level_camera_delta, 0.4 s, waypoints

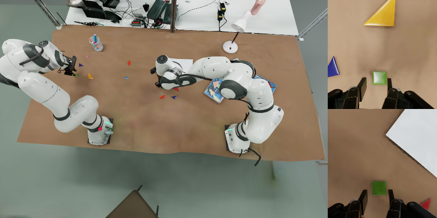R -9 1132 571, 0 100 0, 83 0 56, 38. L -780 1132 696, 0 100 0, -6 0 -100, 39. Camera 1172, 0 95 31, 100 0 0

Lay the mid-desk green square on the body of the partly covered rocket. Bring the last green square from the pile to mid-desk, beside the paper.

R500527502500500500501 L498528497500500500501
